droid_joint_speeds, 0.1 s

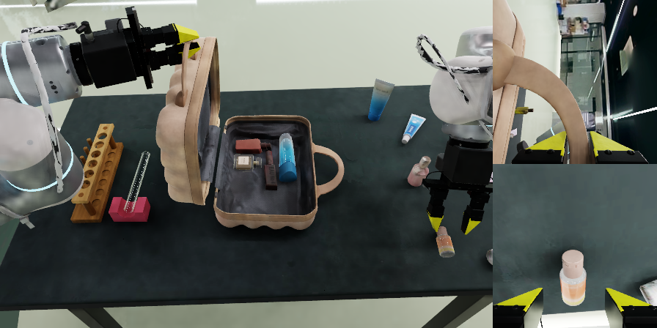R joints 51 -41 -56 109 -4 10 16, 474 -378 55, -49 6 -87, -13 -99 0, 49. L joints 58 -50 -71 122 13 75 -12, 649 123 376, 35 -94 -2, -2 -3 100, 14. Camera 99 20 699, 65 2 -76, 0 -100 -3

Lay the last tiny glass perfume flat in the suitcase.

[-0.02, -0.03, 0.01, 0.15, 0.02, 0.18, 0.00, 0.42, 0.00, 0.00, 0.00, 0.00, 0.00, 0.00, 0.00, 1.00]
